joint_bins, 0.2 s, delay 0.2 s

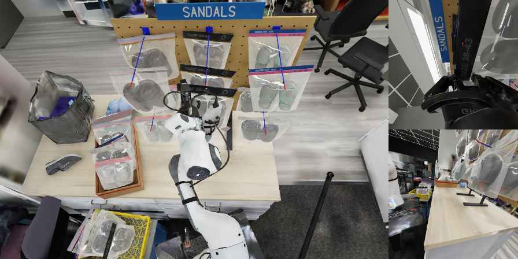R joints 8 -28 -15 -107 -28 167 -66, 557 -118 796, 98 -20 -3, -1 10 -99, 43. Camera 10 -1 1447, 48 -12 -87, -35 -94 -6

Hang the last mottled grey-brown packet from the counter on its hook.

128 128 128 128 128 128 128 10
